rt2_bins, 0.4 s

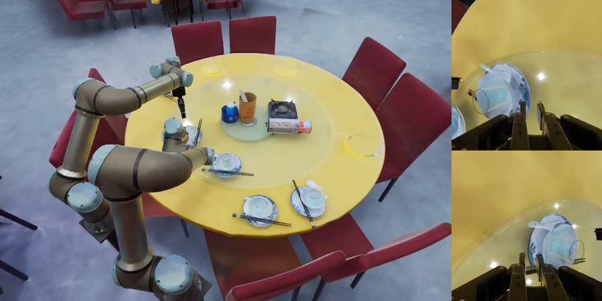R 517 185 113, 40 30 -87, 69 52 50, 19. L 674 341 112, -31 -39 -87, 54 68 -50, 19. Camera -96 -548 1127, 52 40 -76, 59 -80 -1

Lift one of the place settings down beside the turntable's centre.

0 129 129 126 128 128 128 198 128 127 125 128 128 128 197
